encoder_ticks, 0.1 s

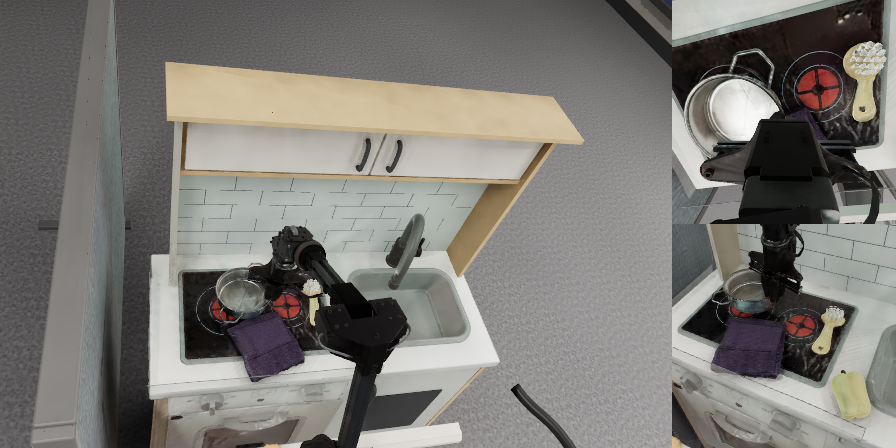R joints 6 15 15 8 59 13, 325 52 71, 0 6 -100, -18 -98 -6, 6. Camera -207 242 887, 62 -30 -73, -18 -95 25
2121,2214,2221,2135,2720,2199,6

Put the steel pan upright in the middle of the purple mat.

2094,2130,2340,2135,2670,2167,0
